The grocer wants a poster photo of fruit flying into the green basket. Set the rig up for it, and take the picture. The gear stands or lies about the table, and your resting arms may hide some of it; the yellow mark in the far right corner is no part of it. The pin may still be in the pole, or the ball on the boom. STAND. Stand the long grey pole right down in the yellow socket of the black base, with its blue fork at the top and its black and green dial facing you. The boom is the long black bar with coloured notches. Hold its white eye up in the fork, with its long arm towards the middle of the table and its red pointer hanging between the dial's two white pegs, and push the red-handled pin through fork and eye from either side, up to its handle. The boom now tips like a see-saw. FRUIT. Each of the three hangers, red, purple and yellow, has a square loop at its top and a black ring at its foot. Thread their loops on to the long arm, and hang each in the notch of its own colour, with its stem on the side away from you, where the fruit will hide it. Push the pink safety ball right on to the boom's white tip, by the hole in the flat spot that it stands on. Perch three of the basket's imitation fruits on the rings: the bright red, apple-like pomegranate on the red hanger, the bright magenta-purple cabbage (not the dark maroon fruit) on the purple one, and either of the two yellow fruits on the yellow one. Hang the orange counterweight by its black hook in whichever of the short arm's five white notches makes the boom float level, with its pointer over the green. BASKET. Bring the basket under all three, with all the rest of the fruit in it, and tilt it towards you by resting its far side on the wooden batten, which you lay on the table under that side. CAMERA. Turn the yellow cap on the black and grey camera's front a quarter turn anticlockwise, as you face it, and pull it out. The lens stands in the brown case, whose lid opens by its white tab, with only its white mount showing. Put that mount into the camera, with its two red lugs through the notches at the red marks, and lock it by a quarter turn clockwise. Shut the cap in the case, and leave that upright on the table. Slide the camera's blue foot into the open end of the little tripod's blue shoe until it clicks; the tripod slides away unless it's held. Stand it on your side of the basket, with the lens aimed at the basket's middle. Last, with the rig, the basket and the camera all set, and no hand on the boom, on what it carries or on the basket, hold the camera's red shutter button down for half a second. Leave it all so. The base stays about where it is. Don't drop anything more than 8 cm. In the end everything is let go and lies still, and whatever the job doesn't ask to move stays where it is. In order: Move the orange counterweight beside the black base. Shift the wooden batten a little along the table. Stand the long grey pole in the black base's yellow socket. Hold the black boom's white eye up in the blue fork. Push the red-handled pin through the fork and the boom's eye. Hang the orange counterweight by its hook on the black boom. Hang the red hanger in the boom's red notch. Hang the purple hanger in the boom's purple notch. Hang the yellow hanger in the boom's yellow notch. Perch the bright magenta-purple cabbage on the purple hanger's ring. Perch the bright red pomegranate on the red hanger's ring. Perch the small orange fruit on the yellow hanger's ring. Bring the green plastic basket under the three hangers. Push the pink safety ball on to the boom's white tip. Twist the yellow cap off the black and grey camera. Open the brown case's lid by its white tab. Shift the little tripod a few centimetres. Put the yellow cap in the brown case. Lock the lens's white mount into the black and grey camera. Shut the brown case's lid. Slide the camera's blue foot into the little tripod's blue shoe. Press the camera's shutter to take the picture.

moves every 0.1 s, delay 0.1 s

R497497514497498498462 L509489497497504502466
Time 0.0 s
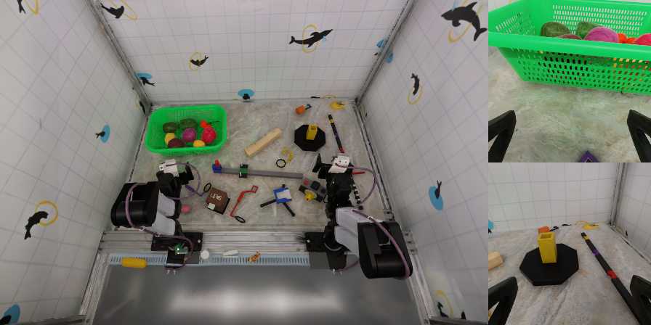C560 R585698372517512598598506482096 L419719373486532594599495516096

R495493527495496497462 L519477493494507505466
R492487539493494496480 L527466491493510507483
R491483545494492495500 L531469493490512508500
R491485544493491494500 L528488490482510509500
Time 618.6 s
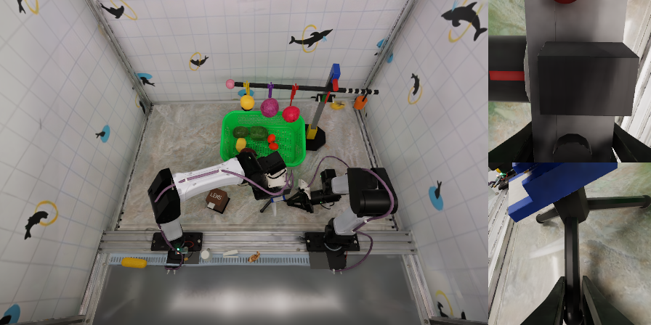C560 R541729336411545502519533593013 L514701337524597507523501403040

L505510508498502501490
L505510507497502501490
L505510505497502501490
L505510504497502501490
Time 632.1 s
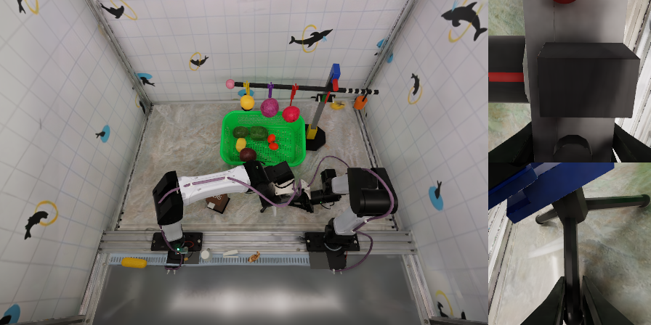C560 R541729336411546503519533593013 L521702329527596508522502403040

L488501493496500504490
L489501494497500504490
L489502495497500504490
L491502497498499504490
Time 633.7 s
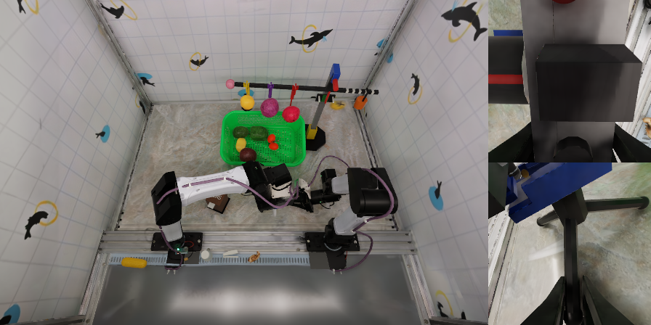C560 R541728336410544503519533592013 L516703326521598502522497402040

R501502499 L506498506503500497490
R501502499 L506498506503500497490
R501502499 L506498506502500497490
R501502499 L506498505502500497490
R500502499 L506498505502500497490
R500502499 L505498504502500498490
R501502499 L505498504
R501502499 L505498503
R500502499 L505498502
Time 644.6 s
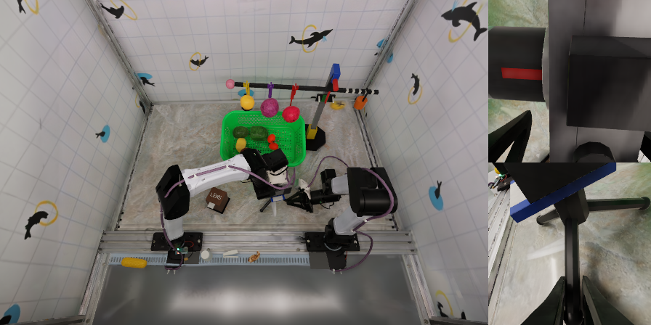C560 R541729336410544503519531593013 L514705340518598507524503403068

L502495495
R501501499 L502493497
L501493499
R501501499 L500493501
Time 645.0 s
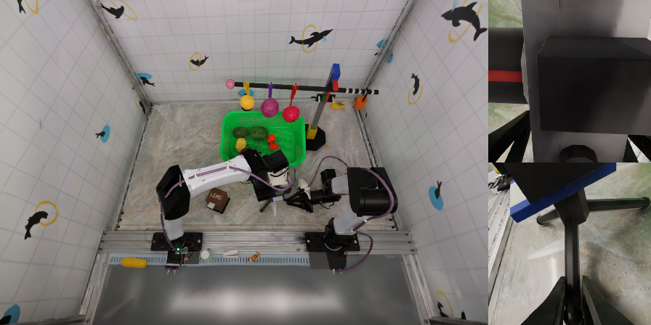C560 R541729336410544503519531593013 L515705338518598505523501403068

R501501499 L499491503
R501501499 L498490504
R501501499 L497486504
L496482505
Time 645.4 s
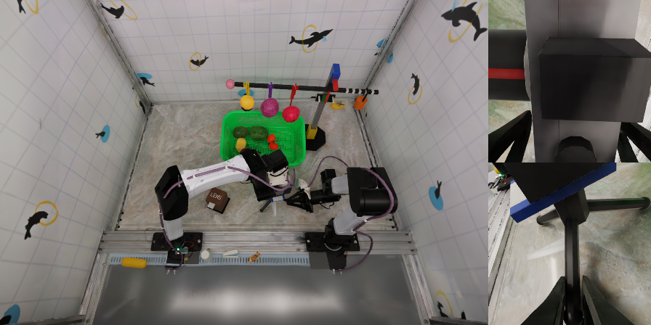C560 R541729336410544503519531593013 L515704338519598505523500403068

L495475505
R501501499 L495470504
L493469504
L491471503
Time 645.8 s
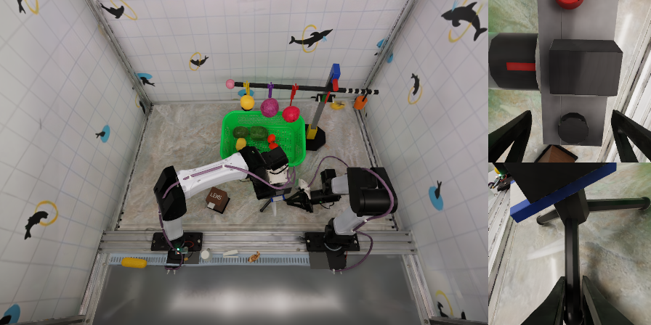C560 R541729336410544503519531593013 L515697338521598505523500403068

L490477503
L491482504
L492488505
R501501499 L494492506
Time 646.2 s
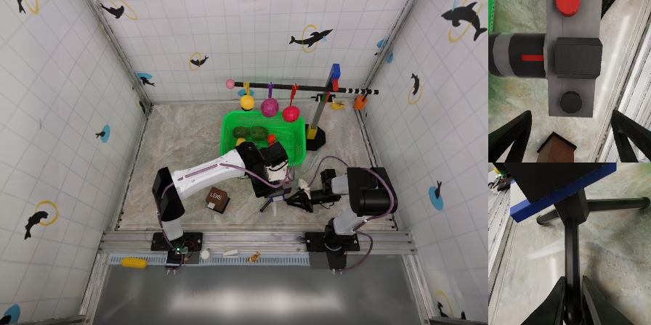C560 R541729336410544503519531593013 L513692337521598505523500403068

R501501499 L495495506
R501501499 L496495507
L497495507
L497494507
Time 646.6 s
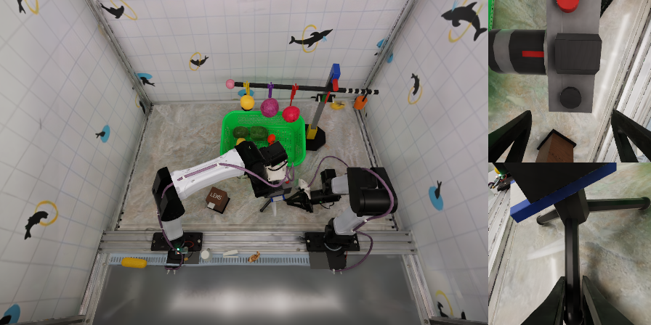C560 R541729336410544503519531593013 L513692337520598505523500403068

R501501499 L498495506
L500496504
L500498501
hold
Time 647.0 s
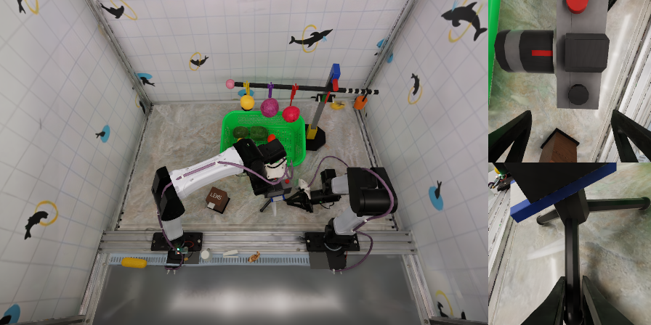C560 R541729336410544503519531593013 L512691339520598505522501403068

hold
R501501499
hold
R501501499499500499530 L504494505498500499460
R501501499499500499530 L507489508497501498460
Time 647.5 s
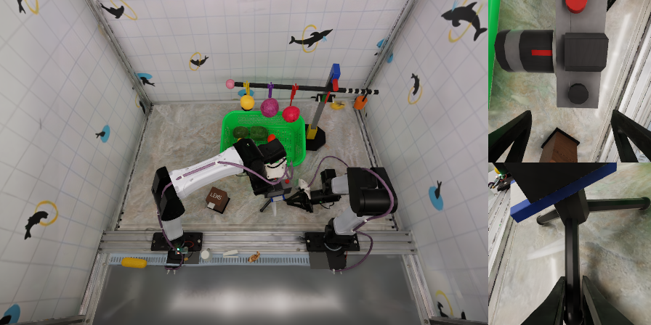C560 R541729336411545503519531593016 L512690339520598505522501402058

R500500499499500499523 L512484512497502497460
R501502501 L515492512497503498472
R503501502 L523501509496502500482
R504501502 L529505506496501500500
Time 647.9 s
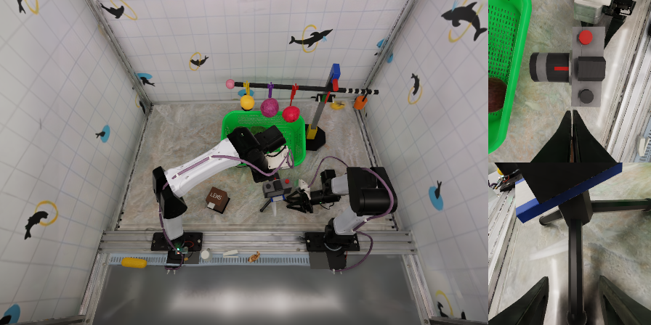C560 R541729336410543503518531593041 L515679343529595508521501402000

R506500502 L537510505497498499500
R509499502498501497500 L541516503498496499500
R514495502497502498500 L541525498498494500500
R517493502497502498500 L540532494497493501500
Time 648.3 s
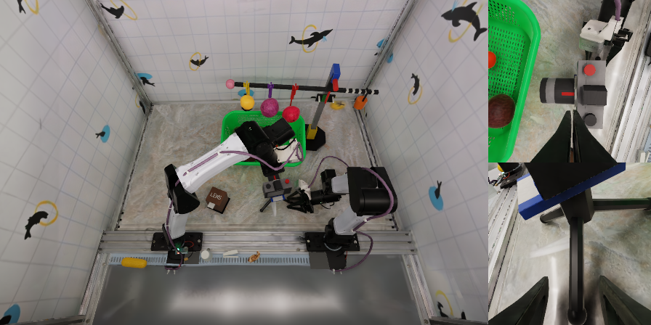C560 R541729335411545502517531594041 L524676346534594509522501402000

R514493502 L530530495498494502500
R515490500 L526526500499494500500
R515487500 L523521504501494500500
R515485502 L521520504501495499500
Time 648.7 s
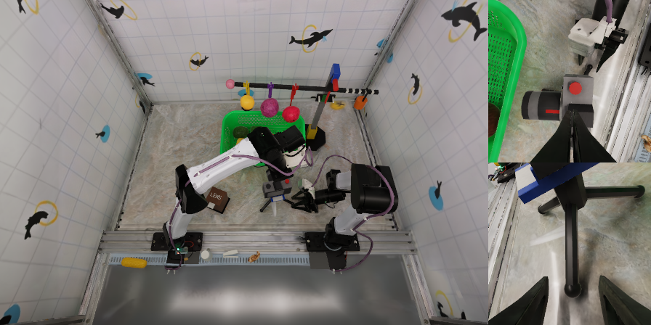C560 R546729336413549502520532593042 L530680343533594507525499403000

R512483501500500504500 L519520503501496500500
R509482502500501505500 L517521503501497501500
R508482503500502506500 L515522503501497502500
R507482504501502506500 L514522503500497502500
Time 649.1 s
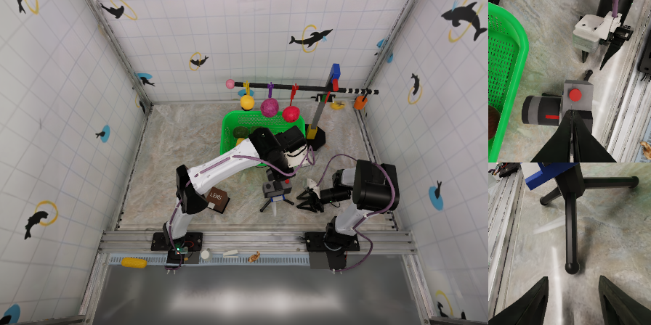C560 R551727335414551500519532593042 L532680344534593508526499404000

R505483505501502506500 L514522503500498502500
R505483505501502506500 L514521502
R505483506500503506500 L512519502
R504484506500504506500 L507511501
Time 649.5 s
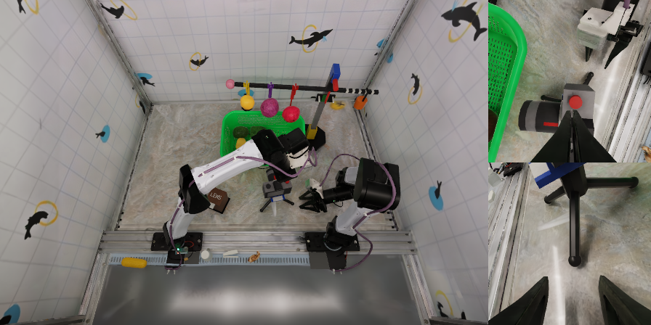C560 R554726334414550499518532593042 L535685344533594509527499404000

R501485507500504506500 L502503501
R499486507500504506500
R499487508500504506500 L498500500
R499487508500504505500 L497501499
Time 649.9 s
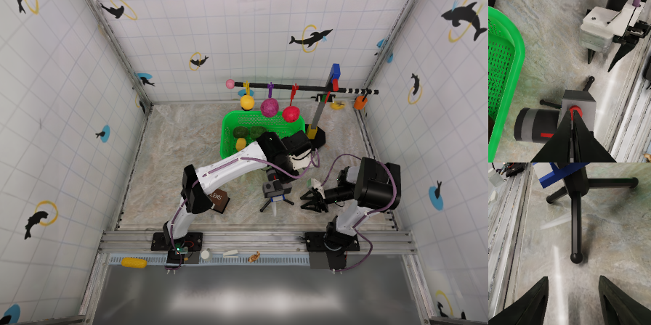C560 R554725334413550499517532593042 L536685344533594510528500404000

R499487509500504505500 L497501499
R499489508501504505500 L497500499
R499490506501504505500 L498498500
R498493504501503504500 L498498500
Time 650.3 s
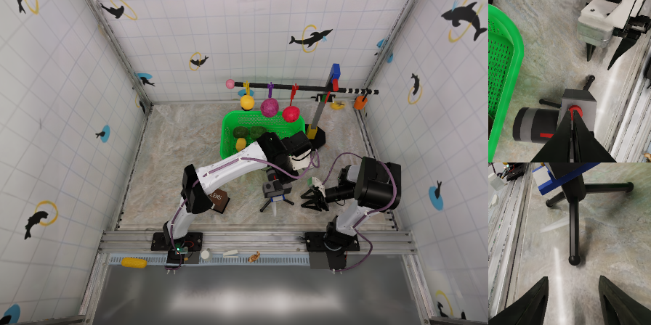C560 R555724335413549500518533593042 L536686344532594509528500404000

R498495503501502503500 L498497500
R499497503 L499498500
R500499502 L499498500
L499498500
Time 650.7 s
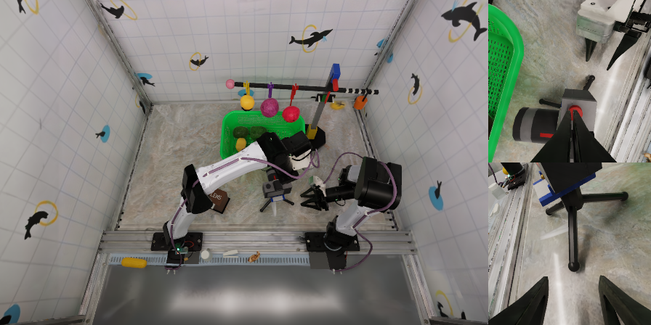C560 R554722336411546502519533592042 L536686344532594509528500404000

L499498500
L499498500
L498501499
L498505498
L498509498
L500505499
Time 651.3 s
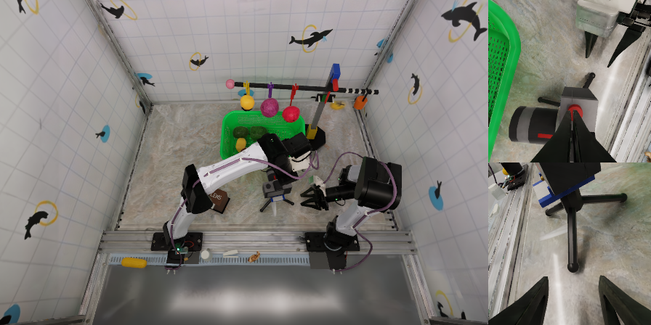C560 R554722336411545502519533592042 L535690344530595508528499404000

L503496501502500495500
L503492501503500494500
L503496501502500495500
L503500501502500497500
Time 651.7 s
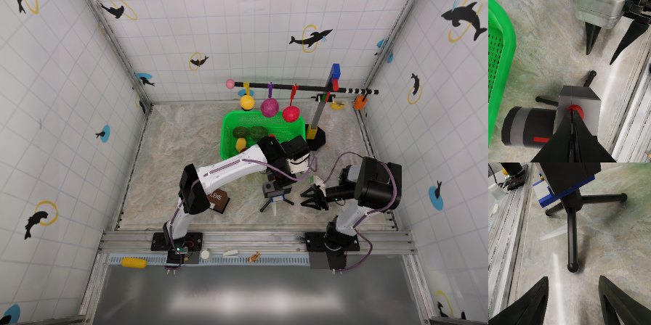C560 R554722336411545502519533592042 L534692344530595508528499404000

L503501501501500497500
L503501501501500497500
L502503500
L501503500
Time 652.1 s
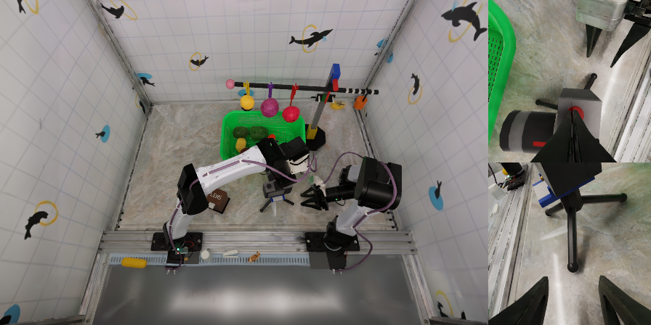C560 R554722336411545502519533592042 L535692344532594509528500404000

L501503500
L501503500
L501503499
L500503499
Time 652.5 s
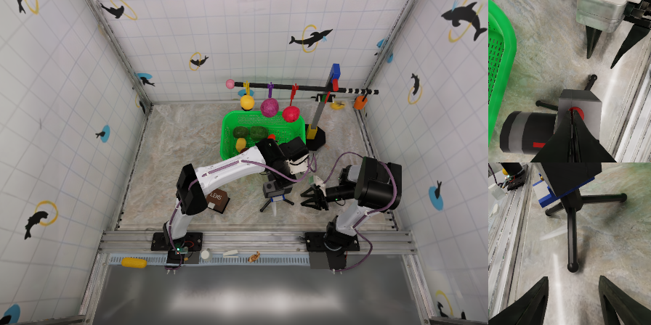C560 R554722336411545502519533592042 L535693344533594510528500404000

L500503499
L500503499
L500503499
L500503499
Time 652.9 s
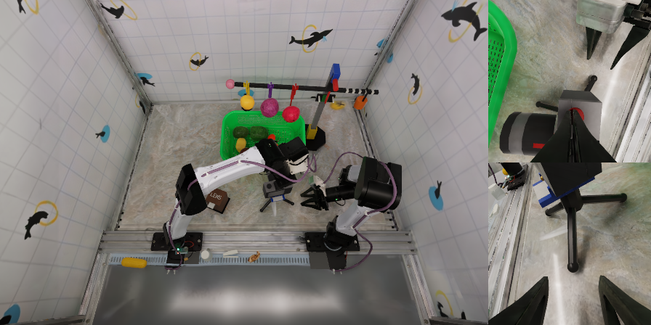C560 R554722336411545502519533592042 L535693344534594510528500404000

L499503499
L499503499
L499503499
L499503499
L499503499
L499503499
L499503499
L499503500
L499503500
L499503500
L499502499
L499502500
L499502500
L499502500
L499498499
L499494499
L499485499
L500477500
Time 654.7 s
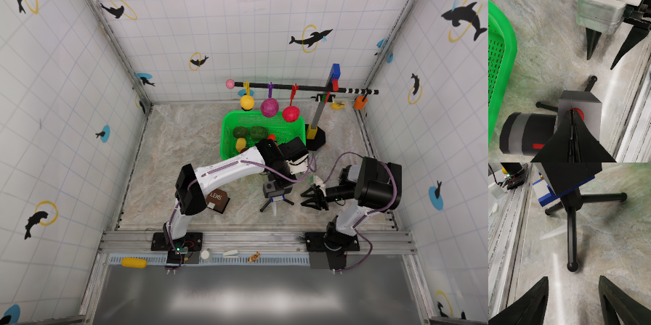C560 R554722336411546502519533593042 L535692344533594509528500404000

L502471500
L501469500
L501472500
L501476500
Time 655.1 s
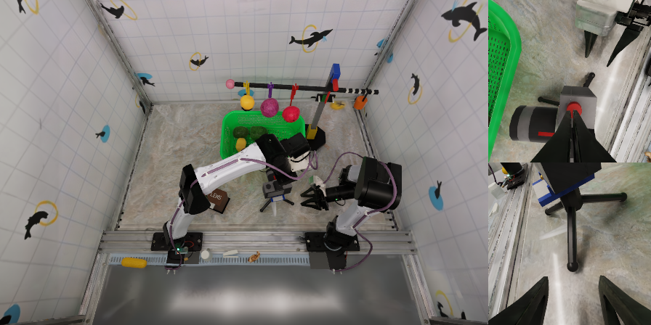C560 R554722336411546502519533593042 L535687344532594509528500404000

L501483500
L502488501
L503490501
L504489502
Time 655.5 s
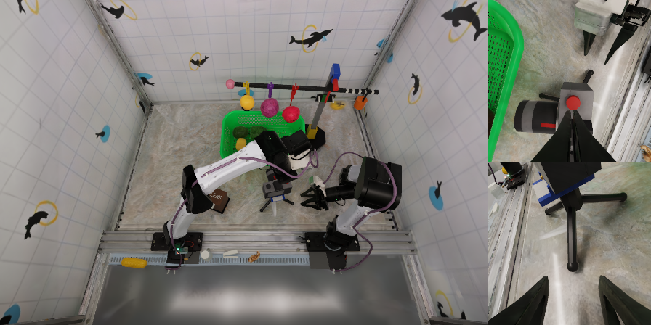C560 R554722336411546502519533593042 L534685343530595508528499404000

L505487502502500497500
L505489502502500497500
L503493501
hold
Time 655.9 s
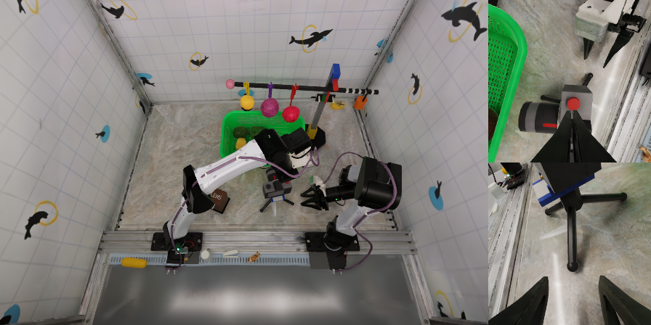C560 R554722336411546502519533593042 L535682344533594509528500404000

hold
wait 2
L487496496500500500540
L473492492500500499540
L471491491500500499540
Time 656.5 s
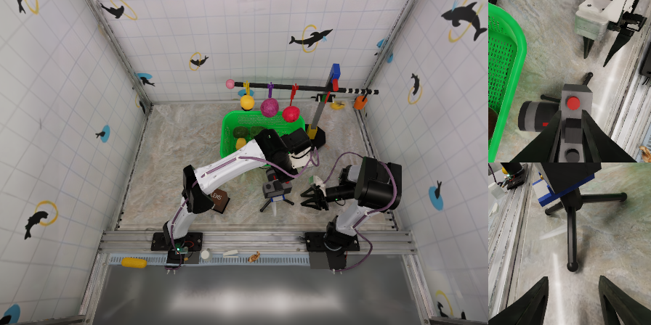C560 R554722336411546502519533593042 L533684343530595508528499404027

L468475491502500494540
L469466491504500491540
L473471493504501492530
L472475494503500493514
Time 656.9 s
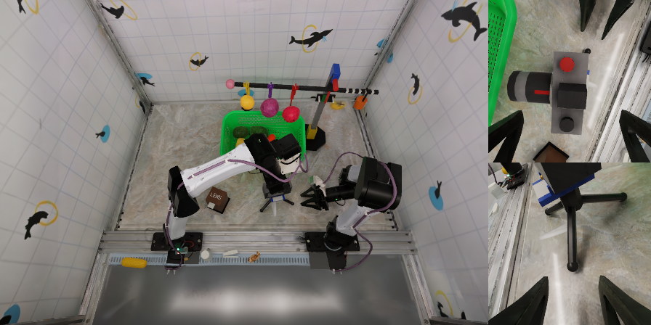C560 R554722336411546502519533593042 L523683338527596507528499404087

L473481496503500494505
L470485495502500495500
L479484499503500494500
L483483500503501494500
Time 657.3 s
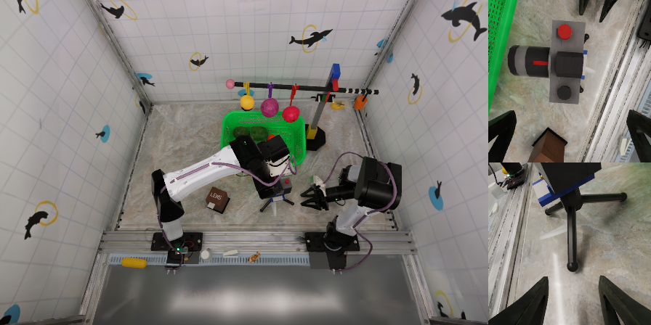C560 R554722336411546502519533593042 L515680335527596507529499404095

L485485500503501494500
L483488499503501495500
L484487499503502495500
L486485500503502495500
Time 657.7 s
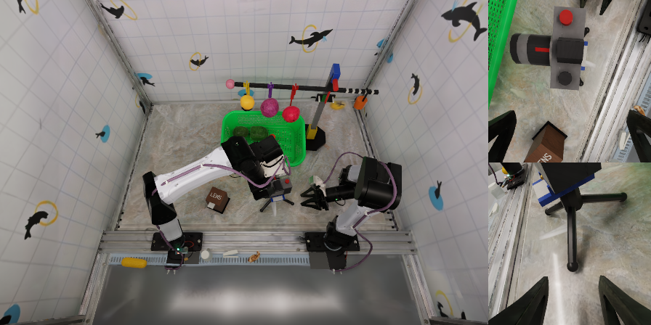C560 R554722336411546502519533593042 L511679334528596507530499405095

L489486501503502495500
L488489500502502496500
L486491499502502496500
L484490498502501496500
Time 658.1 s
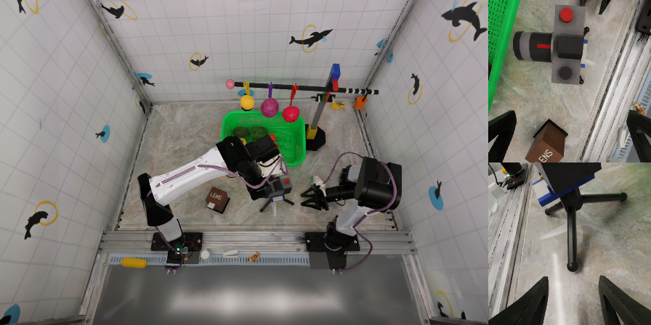C560 R554722336411546502519533593042 L509677333529595508529499404095

L486489499502501496500
L490488500502502495500
L492491501502502496500
L493492501502502497500
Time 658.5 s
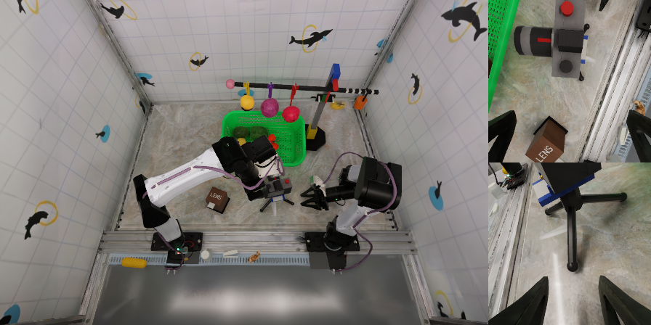C560 R554722336411546502519533593042 L507676333529595508530499404095

L493492500502502496500
L493492500502502496500
L495492500501501496500
L499493501501501497500
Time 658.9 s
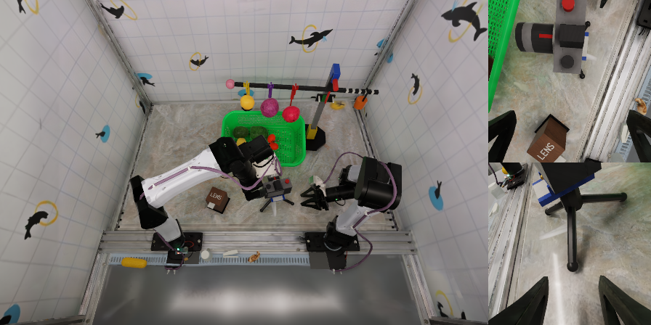C560 R554722336411546502519533593042 L505676333530595509529500404095

L502497500
L504500500
L503500500
L503501500
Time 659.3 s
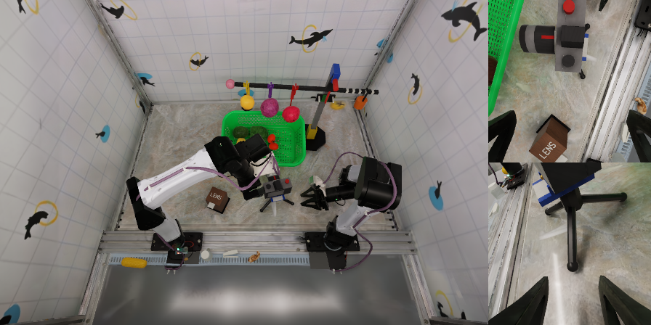C560 R554722336411546502519533593042 L504674333532594509528500404095

L502501501
L502501500
hold
hold
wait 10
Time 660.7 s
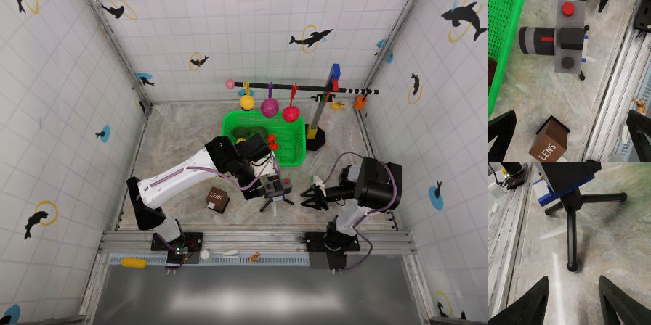C560 R554722336411546502519533593042 L505675333532594509528500404095

hold
hold
hold
hold
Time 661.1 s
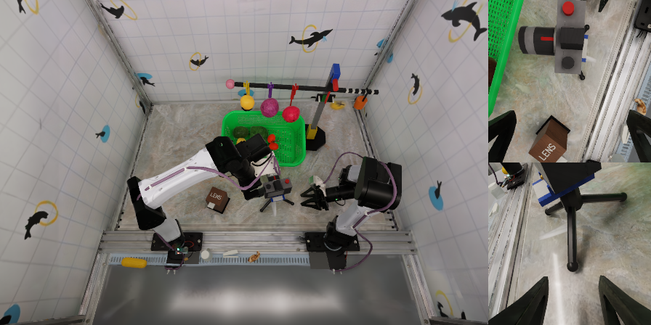C560 R554722336411546502519533593042 L505675333532594509528500404095

done
